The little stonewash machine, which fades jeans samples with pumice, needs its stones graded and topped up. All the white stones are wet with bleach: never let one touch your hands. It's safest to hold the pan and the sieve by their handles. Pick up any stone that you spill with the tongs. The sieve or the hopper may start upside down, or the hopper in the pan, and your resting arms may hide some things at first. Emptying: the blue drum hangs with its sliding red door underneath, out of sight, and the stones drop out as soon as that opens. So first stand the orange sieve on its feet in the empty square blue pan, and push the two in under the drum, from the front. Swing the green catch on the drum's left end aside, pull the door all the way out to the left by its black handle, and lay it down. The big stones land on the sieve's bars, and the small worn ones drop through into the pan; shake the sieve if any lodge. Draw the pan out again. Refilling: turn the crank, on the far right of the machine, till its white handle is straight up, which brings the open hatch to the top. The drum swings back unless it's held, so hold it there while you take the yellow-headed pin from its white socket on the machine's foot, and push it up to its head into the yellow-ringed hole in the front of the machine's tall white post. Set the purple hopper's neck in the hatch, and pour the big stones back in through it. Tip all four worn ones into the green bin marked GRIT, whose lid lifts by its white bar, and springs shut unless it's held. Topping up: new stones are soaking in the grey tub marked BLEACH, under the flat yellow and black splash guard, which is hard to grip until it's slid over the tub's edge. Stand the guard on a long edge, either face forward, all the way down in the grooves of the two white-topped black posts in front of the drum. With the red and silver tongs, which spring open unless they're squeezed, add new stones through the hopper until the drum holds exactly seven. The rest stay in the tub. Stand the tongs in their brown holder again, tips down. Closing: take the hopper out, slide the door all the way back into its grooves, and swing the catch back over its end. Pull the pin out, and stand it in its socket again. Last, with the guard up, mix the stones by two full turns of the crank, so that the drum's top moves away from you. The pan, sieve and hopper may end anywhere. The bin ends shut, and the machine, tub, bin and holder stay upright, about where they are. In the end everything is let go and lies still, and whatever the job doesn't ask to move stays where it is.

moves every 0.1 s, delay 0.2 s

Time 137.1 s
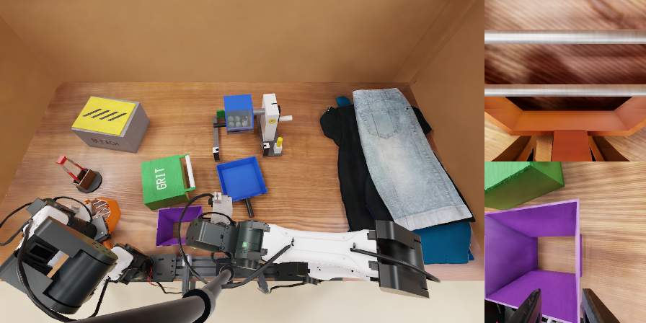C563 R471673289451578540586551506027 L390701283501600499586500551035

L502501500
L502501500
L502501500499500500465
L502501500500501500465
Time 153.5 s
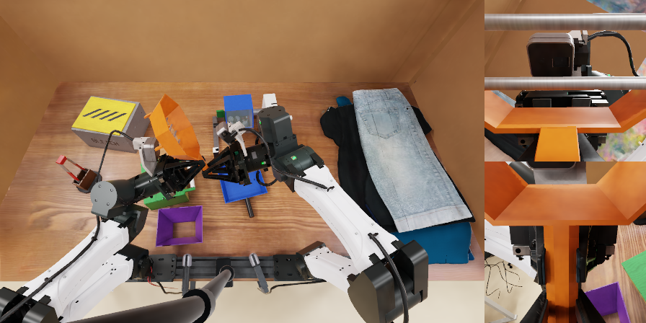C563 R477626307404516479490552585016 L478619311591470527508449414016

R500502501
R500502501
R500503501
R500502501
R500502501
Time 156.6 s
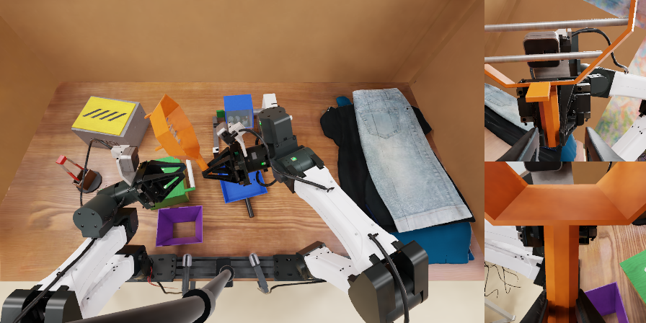C563 R476626307403516480491552585016 L467620306592470524508454412032

L497507503496499499500
L498507503496499499500
L497506503496499499500
L497506503496499499500
L497506503496499499500
L497506503496499499500
L497506503496499499500
L498505502496499499500
L499503501
L499503501
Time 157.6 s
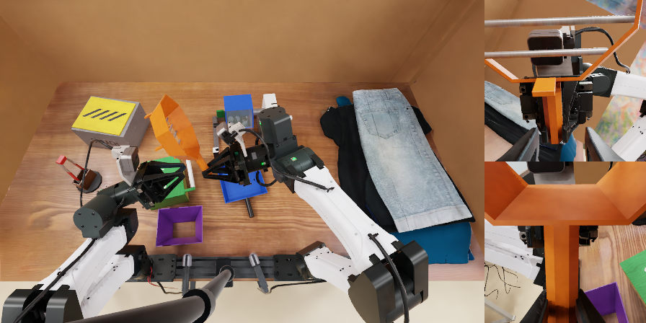C563 R476626307403516480491552585016 L467621306592470525508452413032

L499503502
L499503503
L499502502
L499502502
L499502502
L499503502
L499502502
L499502502
L499502502
R491506511500501496490 L499502502
R483512523500502493490 L499502502
R475514535502504491490 L499502502
R480508529504504494490 L499502503
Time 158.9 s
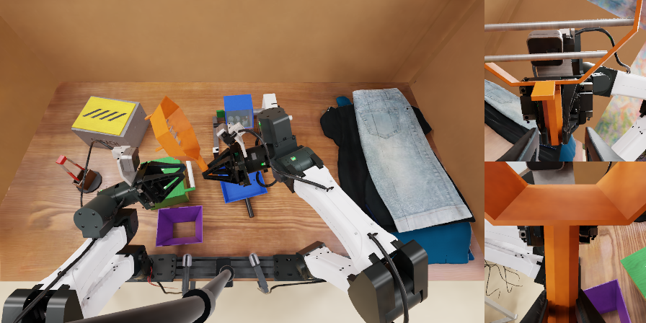C563 R475629309404519479493555583016 L467622306592470525508451413032

R488514526505505490490 L499502503
R493522525505507485490 L499502502
R494519524507505488490
R499524522508506486490
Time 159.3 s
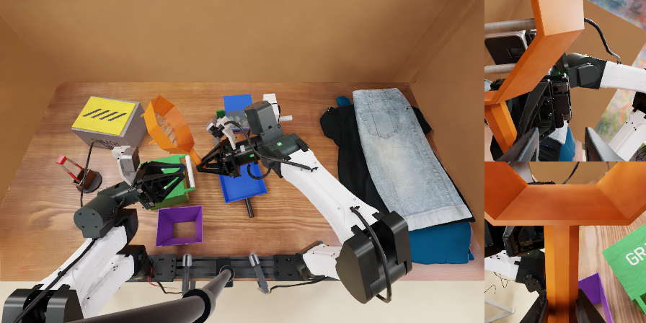C563 R472635316406531483504557582016 L467622306592471525508451413032

R504528520508507483490
R510534520507509479490
R514537519507509477490
R509524517507506484490
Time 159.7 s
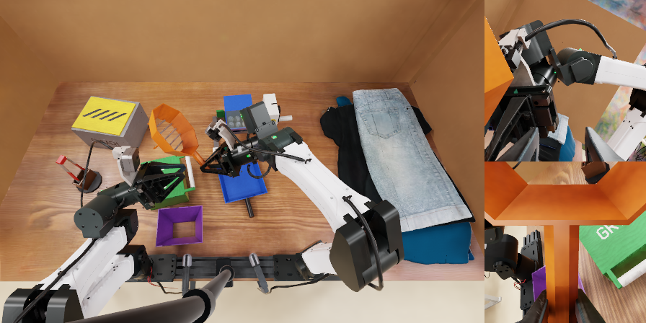C563 R475647319414551490522553582016 L467622306592471526508450414032

R512524514507506484490
R517528511505507482490
R515524508504506485490
R520528505503506484490
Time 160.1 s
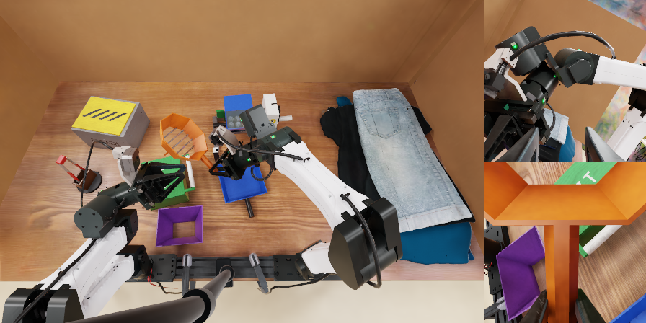C563 R479654321423564497535546582016 L467622306592471526508450414032

R525531501503507482490
R522525501502506484490
R526522501504507483490
R529522500504507482490
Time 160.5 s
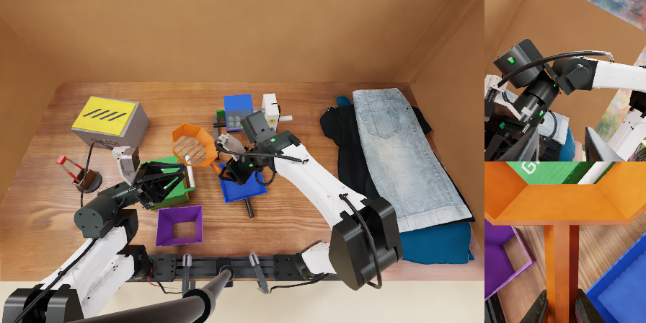C563 R486664321436577501548539579016 L466622307592470526508450414032

R527520498503506484490
R529520499504507484490
R533521497504507482490
R530518497503507484490
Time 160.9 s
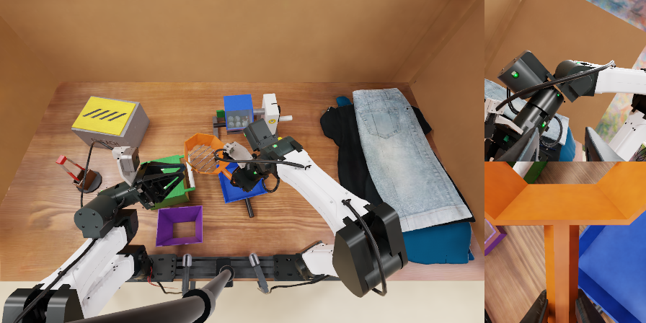C563 R494671319449586505558529576016 L466622307592470526508450414032

R532518498503508483490
R533517498503508483490
R533516497502508483490
R522510500503507488490
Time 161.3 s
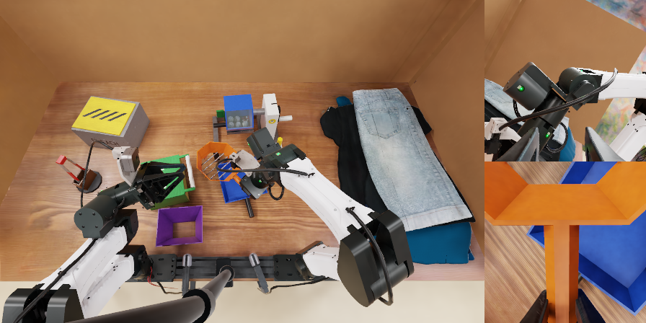C563 R504678315465593508565518574016 L466622307592470526508450414032

R519507501503506490490
R519506501502506491490
R519507500502506491490
R516507500501506492490
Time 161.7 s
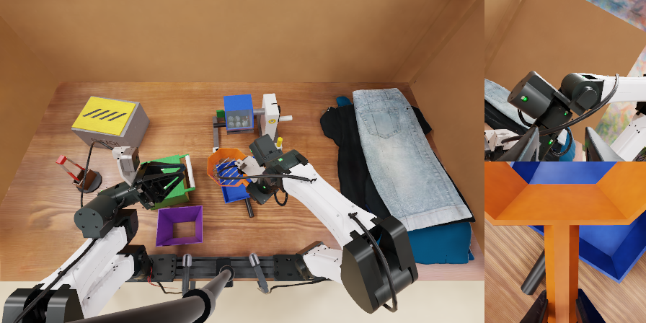C563 R510681314476597510569509572016 L466622307592470526508450414032

R514505500501506493490
R513504500501505494490
R512504500502505494490
R512504500502505494490
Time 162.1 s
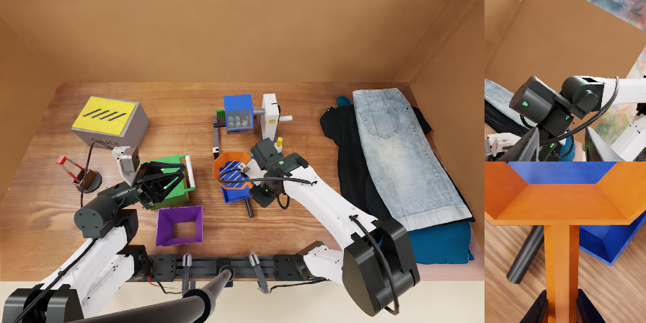C563 R514683313482598511571505570016 L466622307592470526508450414032

R512504501502505494490
R509502502501505496490
R506501502501504497490
R504500503501504498490
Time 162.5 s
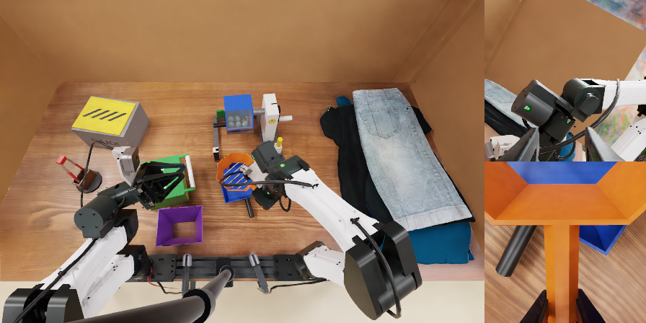C563 R516684312486598512572502569016 L466622307592470526508450414032

R504500503501503498490
R504500502501503498490
R504500502501503498490
R504500502501503498490
R503500502501503498490
R503500502501503498490
R503500502500503499490
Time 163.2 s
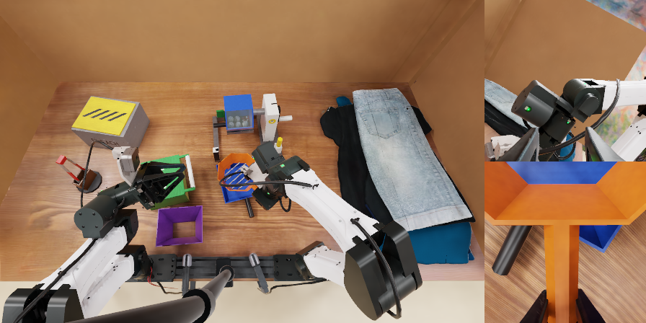C563 R517684312487598512573501569016 L466622307592470526508450414032

R502500502
R502500502
R502500502
R501500502
R501500502
R502500502
R502500502
R501500502
R501500502
R502500502
R502500502
R501500502
R502500502
R502500502
R501500502
R502500502
R502507502
R503513502
R503514502
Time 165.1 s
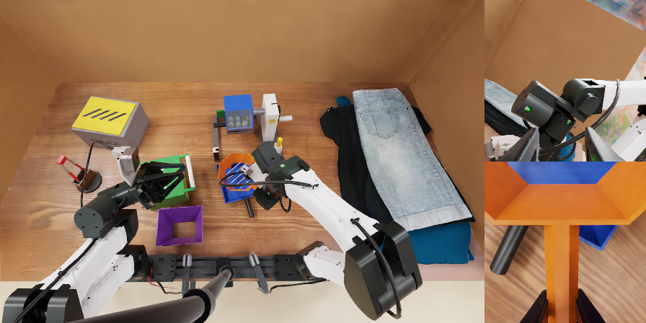C563 R517684312488599512573501568016 L466622307592470526508450414032

R503513502
R503512503
R503512503
R502510503
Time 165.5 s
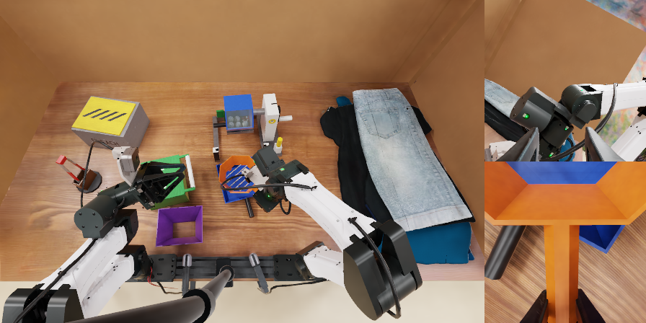C563 R518688311487598513573501568016 L466622307592470526508450414032

R502510503
R502511503
R502513503
R502511503
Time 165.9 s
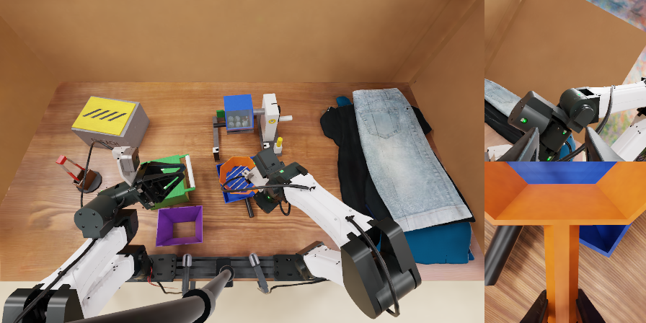C563 R518690311487598513573500568016 L466622307592470526508450414032

R502508503
R502505503
R502504503
R502504503
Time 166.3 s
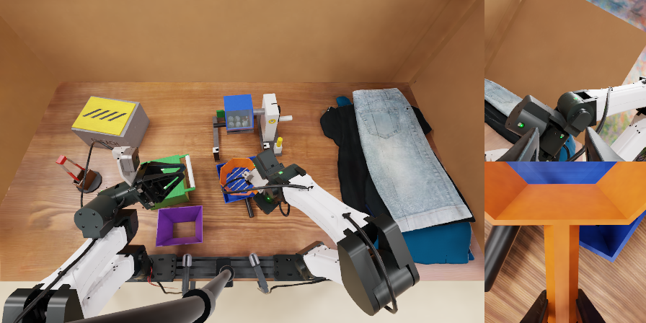C563 R518692311488598512573501568016 L466622307592470526508450414032

R502504503
R502504503
R502504503
R502503502
R501502502
R501501501
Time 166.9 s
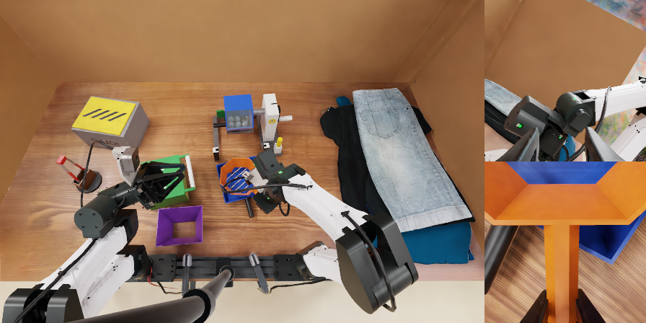C563 R518693312488598512574501568016 L466622307592470526508450414032

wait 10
R501501500500500499525
R501501500500500499525
R501500500501500500518
R499497500
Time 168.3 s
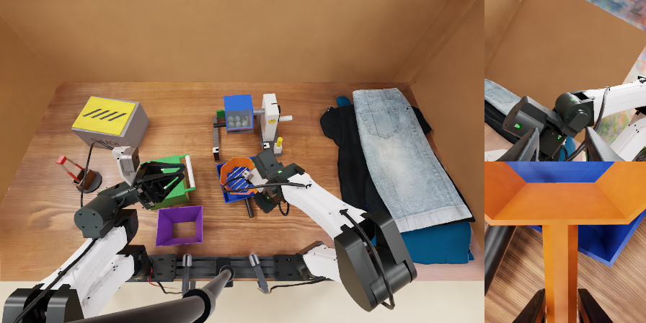C563 R518694312489599512575500566039 L466622307592470526508450414032

R498497500
R498497499501498501500
R497478502503498503500
R496458504506497504500
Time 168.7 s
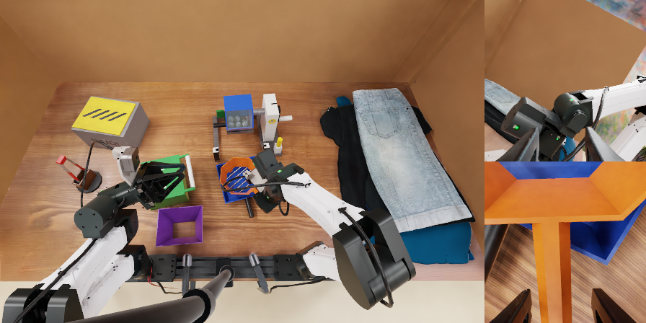C563 R519694312490599512576500565039 L466622307592470526508450414032

R492448502511501507500
R488448498515504509500
R487468487514509509500
R484484482514512509500
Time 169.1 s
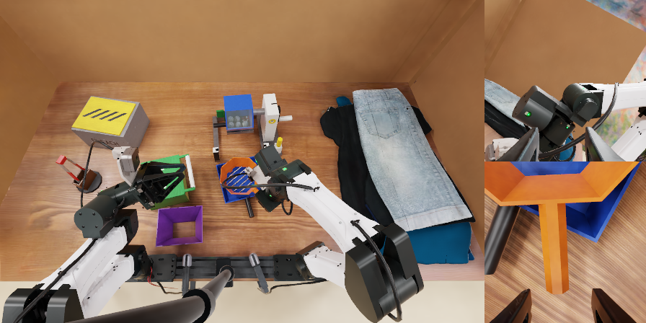C563 R519682310488598519578498562039 L466622307592470526508450414032

R485496478513516509500
R489502476512518509500
R490501478512521509500
R491501480513522509500
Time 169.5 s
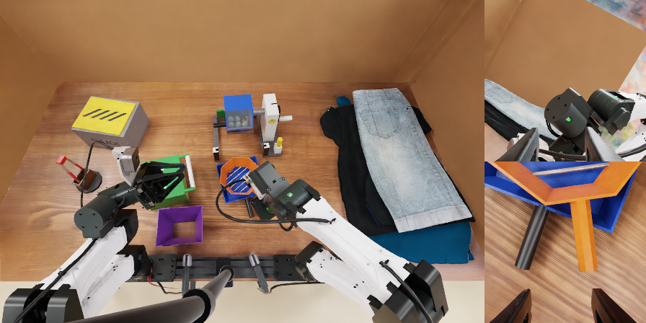C563 R514680304484594532584496554039 L466622307592470526508450414032

R491501482514523510500
R492501485514524510500
R496499493512520509500
R498502504509516508500
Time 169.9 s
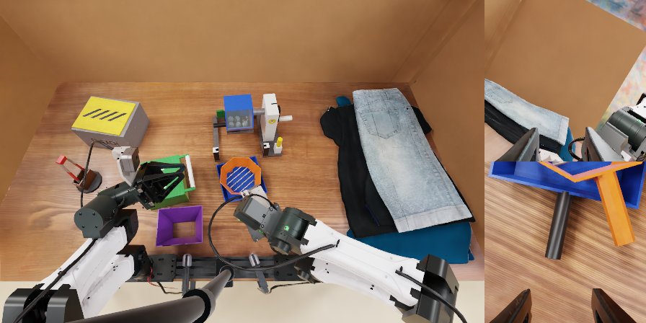C563 R510682295485588545592495539039 L466622307592470526508450414032

R500507509506510506500
R499510508504505503500
R499509505503501501500
R499508504
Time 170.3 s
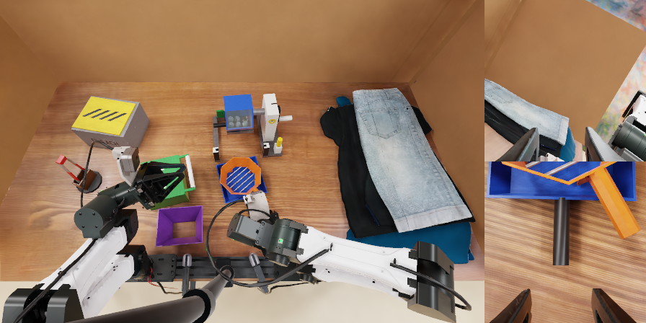C563 R508684296486584552597499526039 L466622307592470526508450414032

R499507504503500500500
R500507504
R500507504
R500505503502499501500
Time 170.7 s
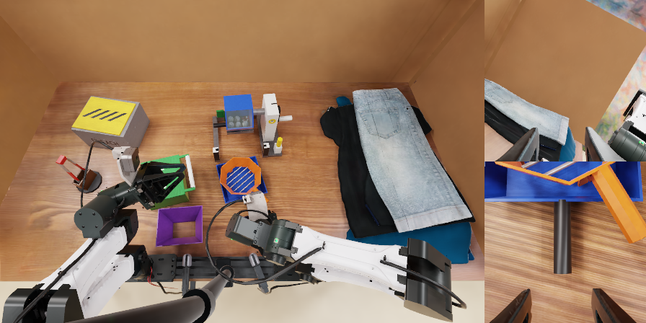C563 R508687298487583554597499524039 L466622307592470526508450414032

R500503502
hold
hold
hold
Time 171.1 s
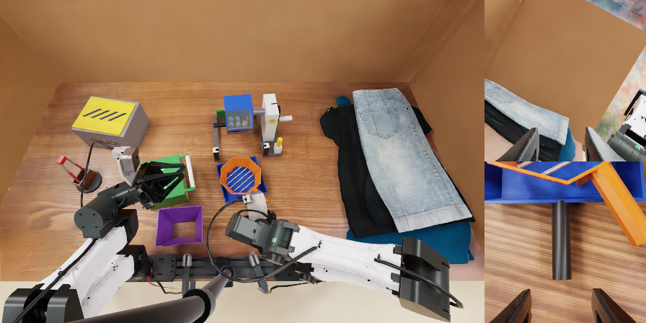C563 R508688298487583554597500523039 L466622307592470526508450414032

hold
hold
R499498500
R499497500
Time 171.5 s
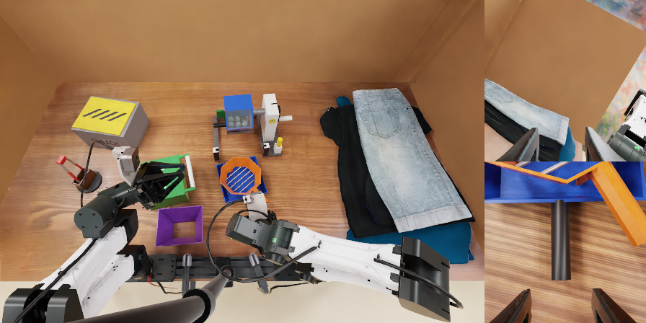C563 R508689298487583554597500523039 L466622307592470526508450414032

hold
hold
hold
R498508506
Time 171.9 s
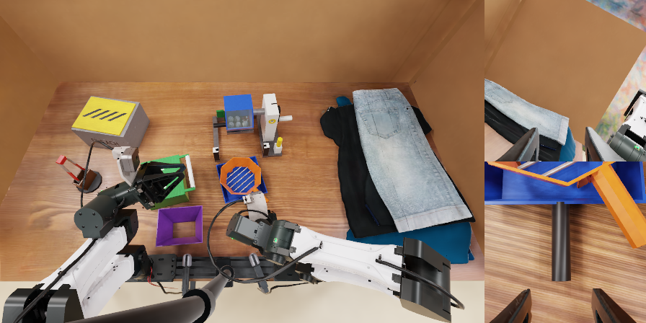C563 R508688299487582555597500524039 L466622307592470526508450414032

R496516510
R500517508500500498500
R502519505499499496500
R499516506
R500516506498499498500
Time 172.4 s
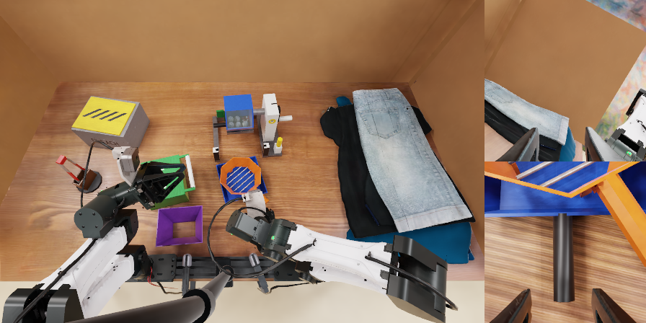C563 R506692302485581557597501523039 L466622307592470526508450414032

R501513503498499497500
R500512501497498498500
R499512501497498499500
R499512501497498499500
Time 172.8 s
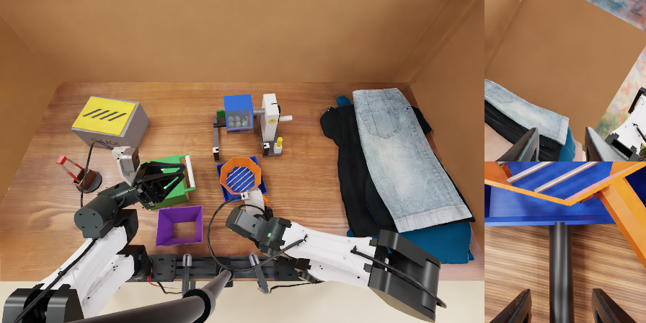C563 R506695305487580558597499523039 L466622307592470526508450414032

R499513500497498499500
R499512500497498499500
R500510499496499499500
R500508498496499499500
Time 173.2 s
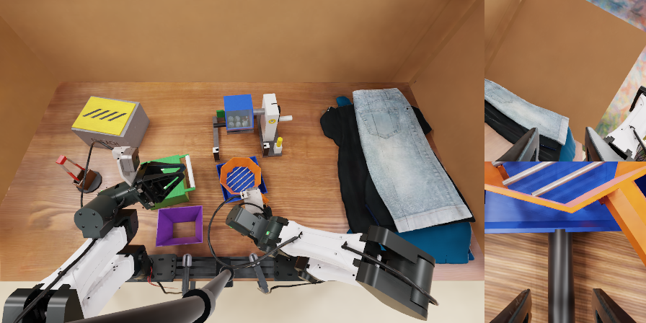C563 R506698307487580559597499523039 L466622307592470526508450414032

R499506497497499500500
R498504497497498501500
R498504496497499500500
R498504496497499500500
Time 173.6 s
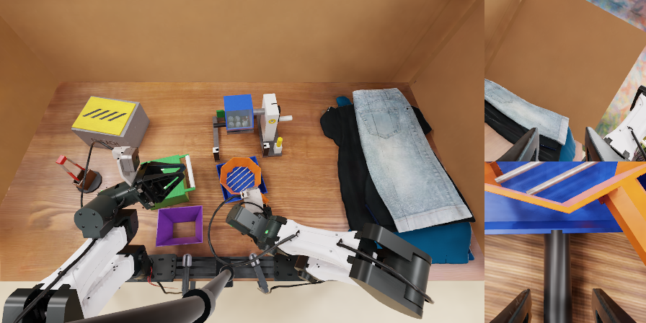C563 R506699307487580558597498523039 L466622307592470526508450414032

R498504496497499501500
R498504496497499501500
R498504496497499501500
R498504496497499501500
R498503496497499501500
R498503497
R499502498
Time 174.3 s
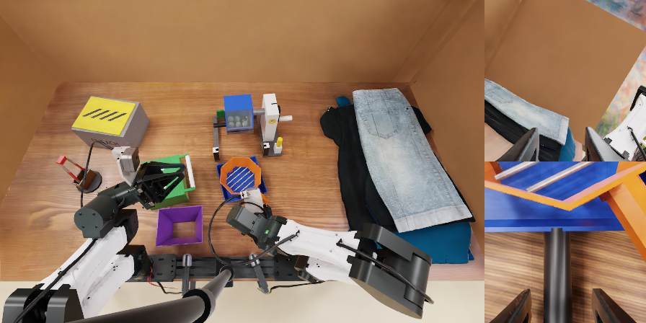C563 R506699306487581557597499524039 L466622307592470526508450414032

R499502499
R499502499
R500502499
hold
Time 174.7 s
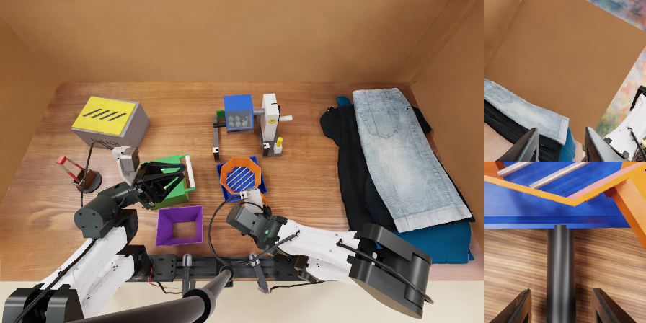C563 R506699306486581557597499524039 L466622307592470526508450414032

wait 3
R500501499499500500460
R500501500499500499460
R500501500500500500485
R500501500500500500485
R500501500500500499485
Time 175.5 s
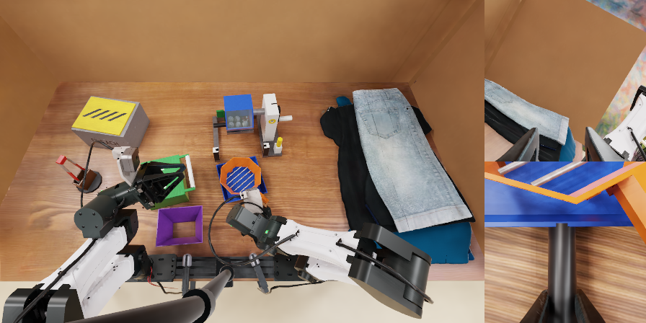C563 R506700306486581556597500524016 L466622307592470526508450414032

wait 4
R499499494499504500490 L499507513502498505500
R498497489499508500490 L497515526503496510500
R497494487500512501490 L496519534505495513500
R496496496500512501490 L496515534510495516500
R496498505501511502490 L496514534514496517500
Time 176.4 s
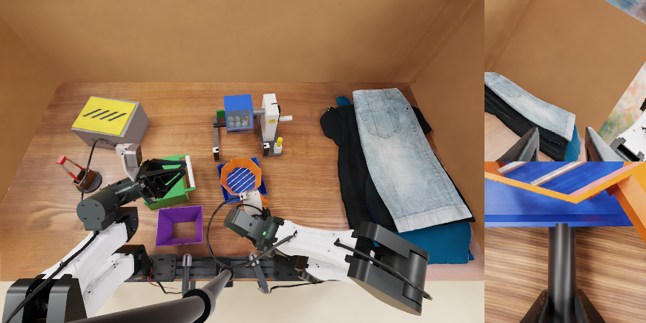C563 R505699304490582556598499520016 L466628314592478531514445418032

R497499511501510501490 L496512534518497518500
R500499509501507500490 L497506522517499514500
R501499506501505500490 L497505521518500514500
R502498504501503500490 L497508527516501515500
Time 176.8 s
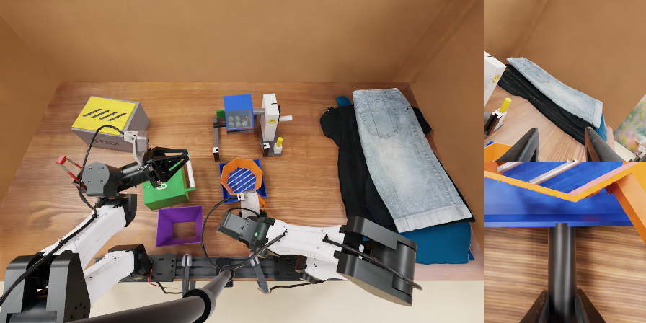C563 R504700305494582557599499512016 L464636326593490535526449418032

R502498503 L496512535515501516500
R502498503 L497504524517501513500
R502498503 L497503523520503513505
R502498503 L496507528517505513505
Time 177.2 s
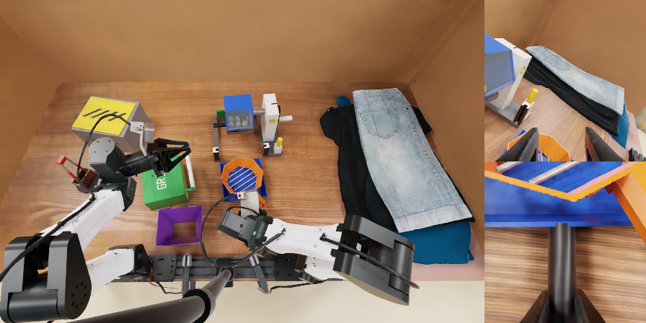C563 R504700305494582557599499512016 L463642335594501535532456416032

R502498503 L495512536516506514500
R502498503 L497504525517506511500
R501498503 L497502525520507510500
R500498502 L497505528517509509500
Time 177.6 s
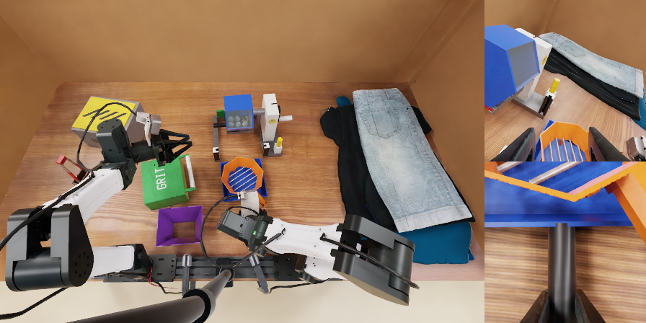C563 R504700305494582557599500511016 L462648345594511533534463414036

R499498502 L496511535515510510500
R500498502 L497505525516508507500
R500498502 L497503526520509506500
R500498501 L497506528516510505500
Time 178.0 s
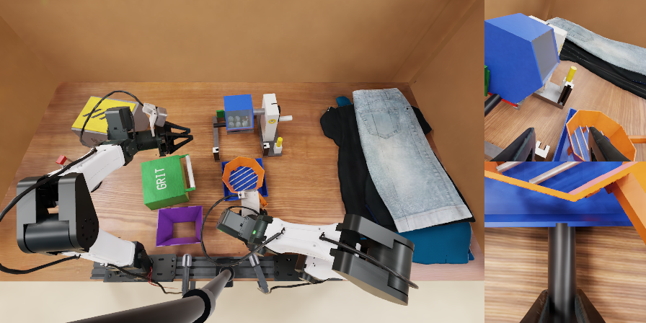C563 R504700305495582557600500510016 L461654355594518527532471410036

R499498501 L496512535515511505500
R499498501 L497506525515509503500
R499498501 L497505525517509502500
R499498501 L497507528514509500500
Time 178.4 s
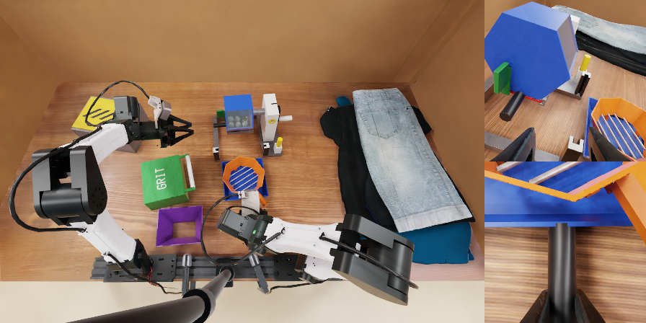C563 R504700305495582557600500509016 L460661364595523521526477406036

R499498501 L496514535514510500500
R499498501 L497510524512508499500
R499498501 L498509524514508498505
R499498501 L498507526513509497505
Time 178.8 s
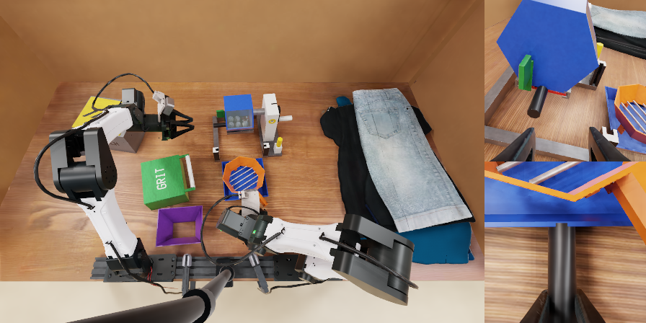C563 R504700305495582557600500509016 L458667373596524515520482404036

R499498501 L497511530512509497500
R499499501 L497512526513507497500
R499499501 L505502518515505497500
L512491512513503496500
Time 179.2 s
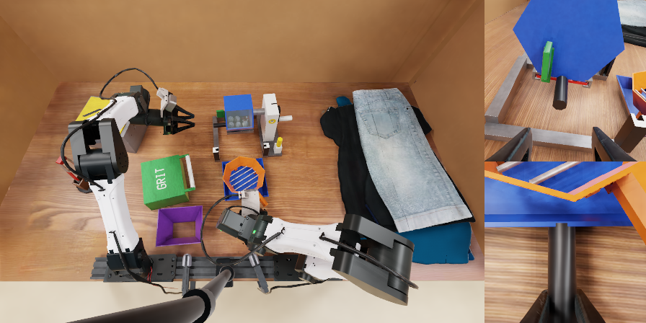C563 R504700305495582557600499509016 L457674381597524508512488401041

L516486507508502496500
R499499501 L518486501501502495500
L519486496498502495500
L517483496499502495500
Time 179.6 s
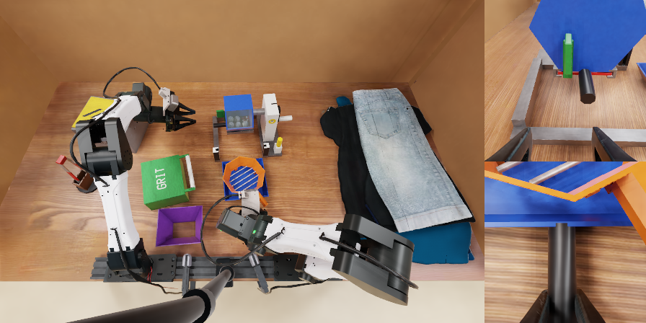C563 R504700305495582557600499509016 L459675385596524510511499401041

L515479496499502495500
L515476496500502496500
L515474496501502496500
L513476495501502496500
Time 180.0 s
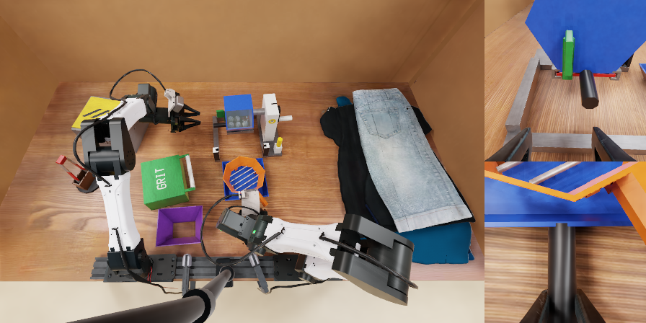C563 R505699305496582557600499509016 L462676386597524510511498401041

L510478494500502496500
L507480494500502496500
L507480494501502496500
L507480494501502496500
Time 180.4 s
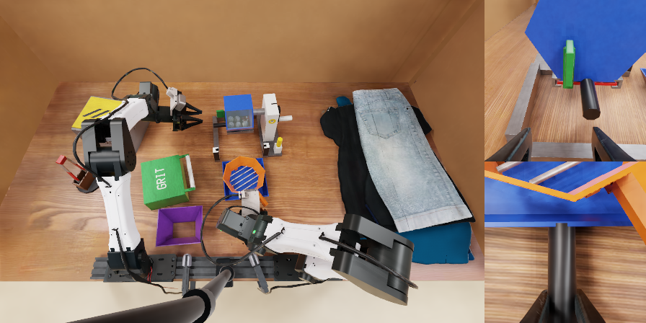C563 R505699305496582557600499509016 L464675386597523510511498401041

L507480494501502496500
L507479495501502496500
L507479495502502497500
L507479495502502497500
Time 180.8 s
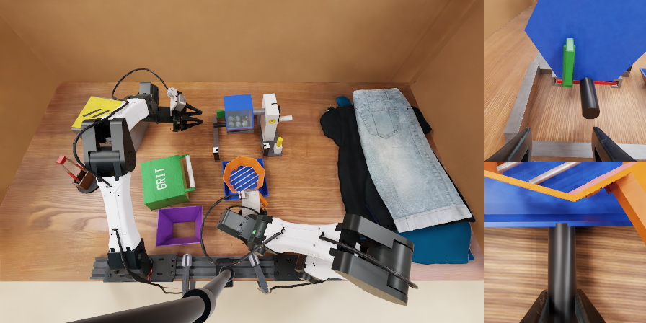C563 R505699305496582557600499509016 L464676386597523510511497401041

L507479495502502497500
L507479495502502497500
L507479495502503497500
L507480495502503497500
L507479496504502497500
